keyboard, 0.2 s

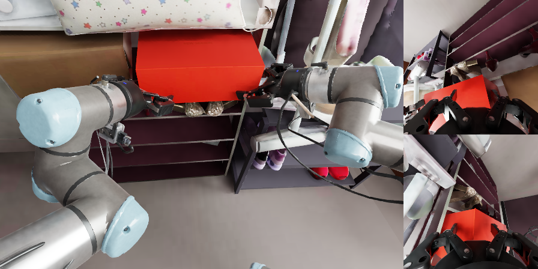R 138 410 484, -71 47 53, -55 9 -83, 88. L -97 412 444, 34 53 78, -88 -11 45, 88. Camera 1121, 4 80 60, 100 -5 0

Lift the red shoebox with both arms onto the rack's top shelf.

R> f1 w3 x1 L> f1 w3
